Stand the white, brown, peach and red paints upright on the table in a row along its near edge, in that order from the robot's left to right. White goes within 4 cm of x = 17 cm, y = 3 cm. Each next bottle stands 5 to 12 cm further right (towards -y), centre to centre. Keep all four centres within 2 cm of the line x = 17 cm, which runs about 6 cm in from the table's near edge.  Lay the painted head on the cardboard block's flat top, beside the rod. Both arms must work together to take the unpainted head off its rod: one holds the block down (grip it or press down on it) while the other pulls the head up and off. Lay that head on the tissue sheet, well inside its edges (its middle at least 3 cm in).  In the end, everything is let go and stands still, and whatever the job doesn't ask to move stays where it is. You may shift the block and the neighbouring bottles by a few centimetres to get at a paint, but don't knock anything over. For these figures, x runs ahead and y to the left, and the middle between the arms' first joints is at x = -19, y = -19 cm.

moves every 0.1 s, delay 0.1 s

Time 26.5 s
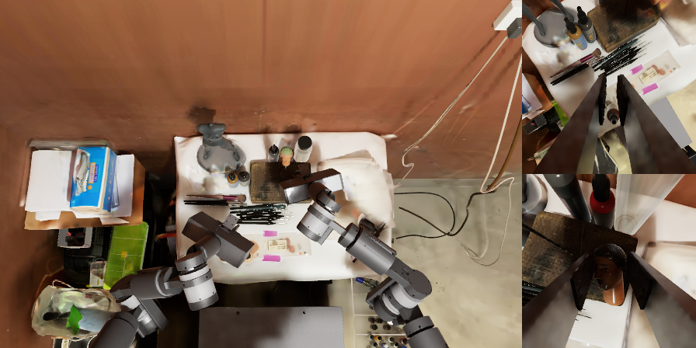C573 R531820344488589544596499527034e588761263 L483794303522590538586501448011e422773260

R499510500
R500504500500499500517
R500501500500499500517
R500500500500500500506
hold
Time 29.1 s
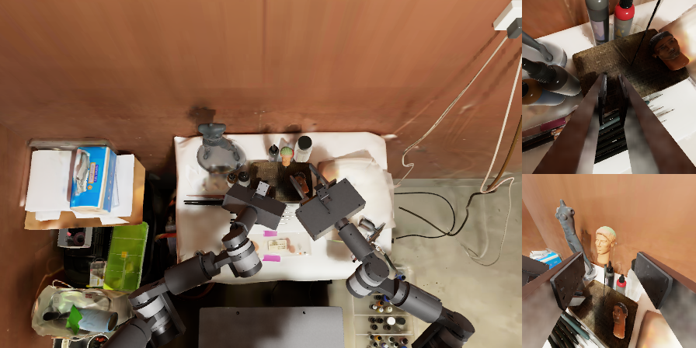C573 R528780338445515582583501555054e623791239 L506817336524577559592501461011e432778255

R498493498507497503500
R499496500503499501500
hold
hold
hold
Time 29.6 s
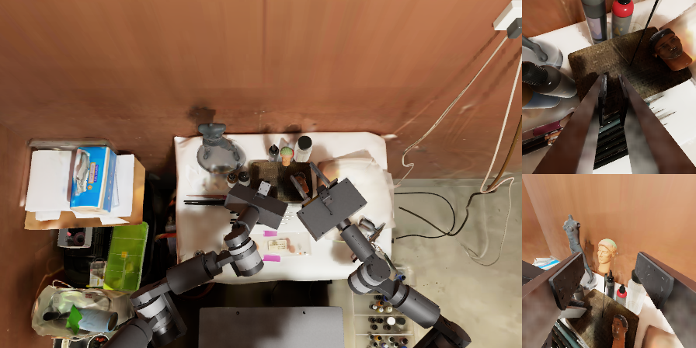C573 R528778338443506582582499557055e621795234 L506818336524577558592501461011e433778255

hold
R496501505 L501506504
R491503510 L503512507
R486503517 L503514506
R482503522 L502515506
R484501519 L501511503
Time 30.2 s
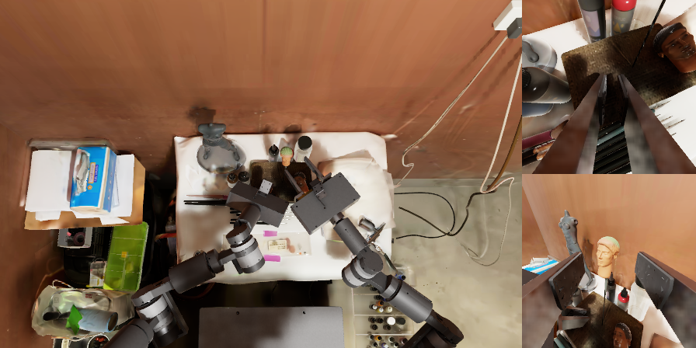C573 R522780344443507582582499557055e616794237 L507824339525577559592501461011e434777255

R487499516 L500507500
R491499512 L500504500
R493499508
R497500504500500501469
R499499501500500501469
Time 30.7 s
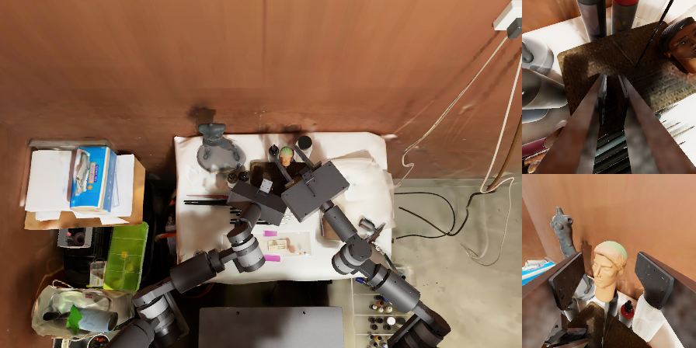C573 R518780350443506582582500557034e609792240 L508824340525576559592501461010e434778255

R500500500500500500490
R500500500500500500492
R500500500500500500492
R500500500500500500492
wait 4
L500501500
L500503500
hold
hold
hold
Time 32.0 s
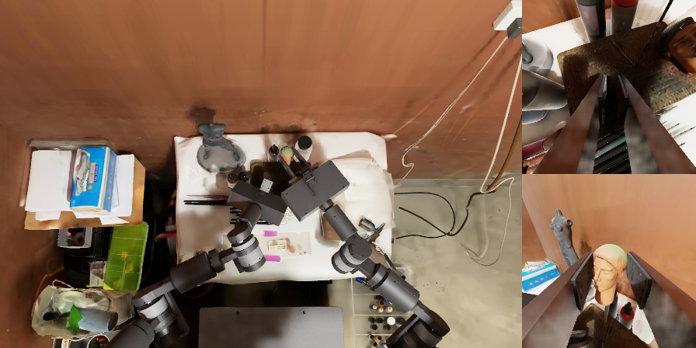C573 R518780350443506582582500557033e608792241 L508824340525576560592501461010e434778255

hold
R500496501
R500493501
R500491501
R500489501
R500488501
R500491501
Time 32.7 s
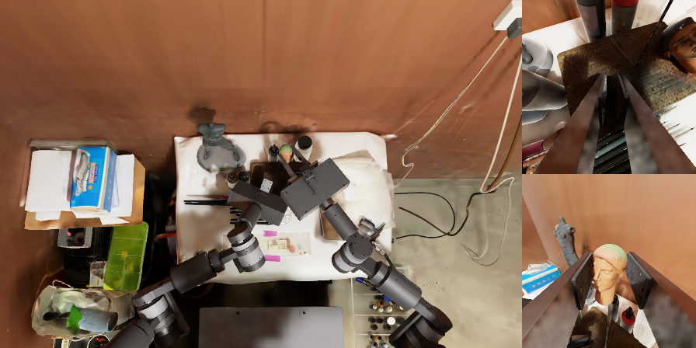C573 R517775351442506582582501558033e610790243 L508824340525576560592501461010e434778255

R500495501
hold
hold
hold
R509501497497501498490 L498492496
R517502495493502496490 L496484492
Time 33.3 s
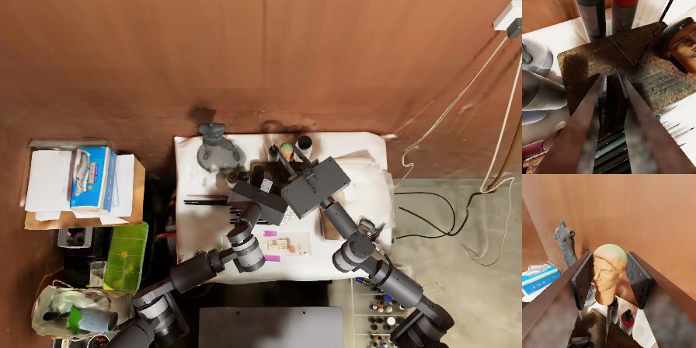C573 R518774350443508582582501557033e614786246 L507824339525577559592501461010e433778255

R530506493488503492490 L492474487
R540506491484505490490 L490464483
R549512490480507488490 L477465478497502502508
R552519488478507486490 L466468473495503503508
R550530489476507487490 L457470471494504503512
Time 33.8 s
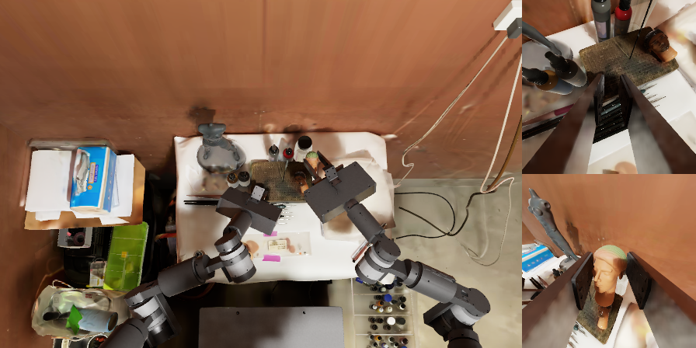C573 R538779346454540579587501550033e627775254 L500810329525579556591500459017e428778256

R544538490475506488490 L452474470493505504510
R539547491475506489490e494492508 L451475470492504504512
R535551493476506490490e486500506 L454475470492504504510
R534554492475506490490 L462478475494504504509
R534554492475506490490 L468483480495504503506
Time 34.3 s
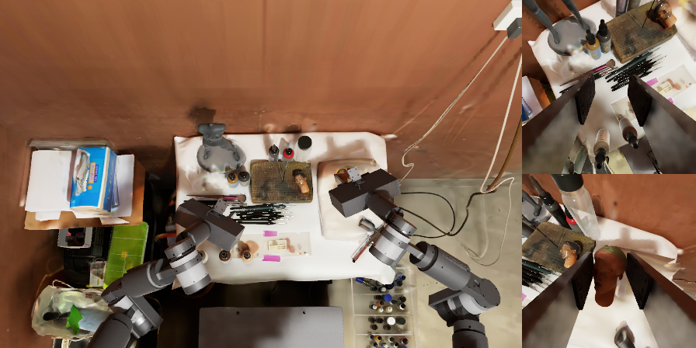C573 R561803341476580555592501539033e628767259 L476796313523588542588500452039e416776258

R528547494479505491490 L478488486497503502500
R523543494482504492490e476497508 L486492492
R512533497490502496490e483506501 L494496497
R501526499497501500490
R499517499
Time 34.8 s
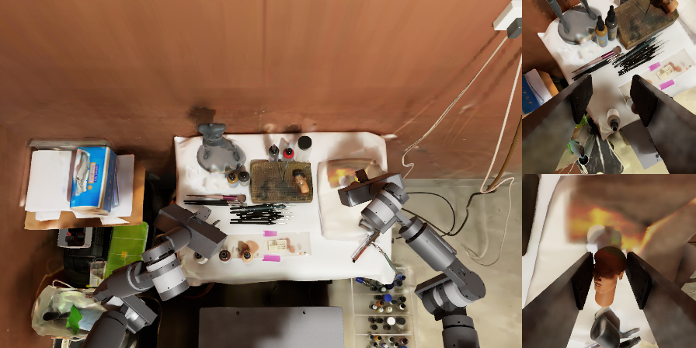C573 R573825338491595529595499532033e620764263 L467791307522590538586500449043e412774260

R501511499
R500505500500500500523
R500501500500500500523
R500500500500500500508
hold
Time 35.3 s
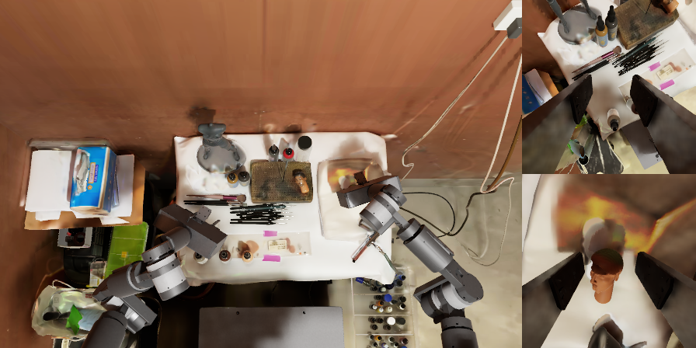C573 R573829338491595529595500532055e620766262 L467791307522590538586500449043e412774260

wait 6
R500491499
R501482498
R499469498502499501500
R497459498504499502500
R485461505513496506500
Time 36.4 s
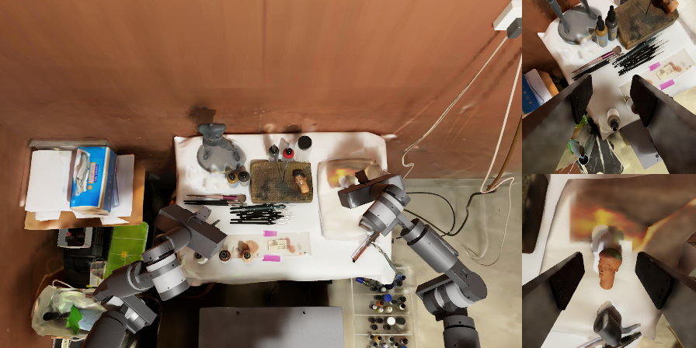C573 R572817337489594531594500534055e623766261 L467791307522590538586500449043e412774260

R476466512521493511500
R475475513522493512500e517527479
R474480513522493512500e513528477
R472480513523492512500
R473480514523492512500
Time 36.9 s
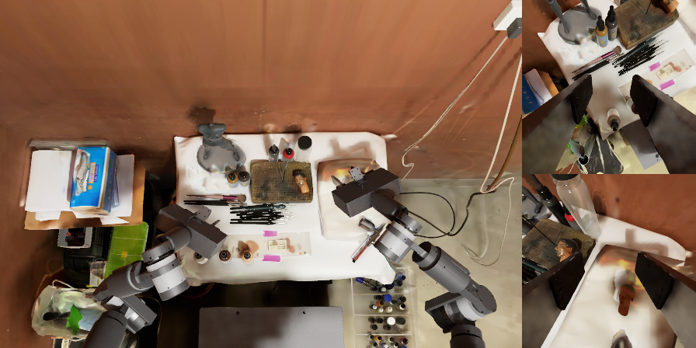C573 R557802344464569563588503547055e630774253 L467791307522590538586500449043e412774260

R473481513522492512500
R474482511522493511500e507515481
R478484509519494510500e505510487
R482488507515494508500
R487491505510496505500
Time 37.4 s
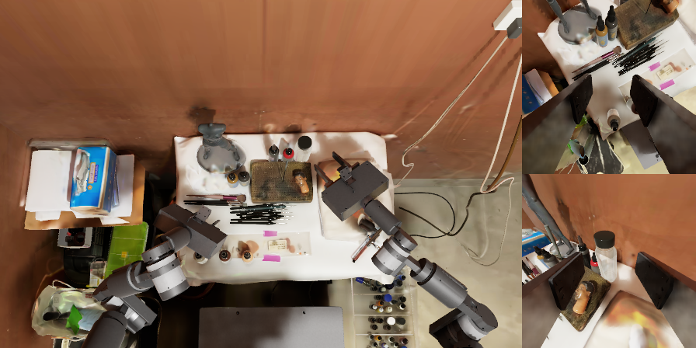C573 R544792351444532576581501559055e633783244 L467791307522590538586500449043e412774260

R492495503506498503500
R497497502503499502500
Re503497502
Re503496502
hold
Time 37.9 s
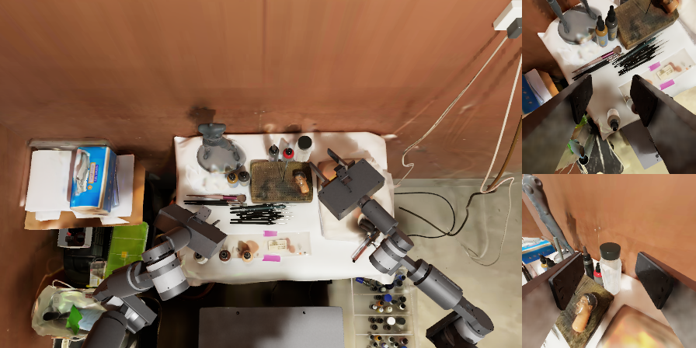C573 R542792351441527577579500561055e632785243 L467791307522590538586500449043e412774260

hold
hold
hold
hold
R496502506
R491504512
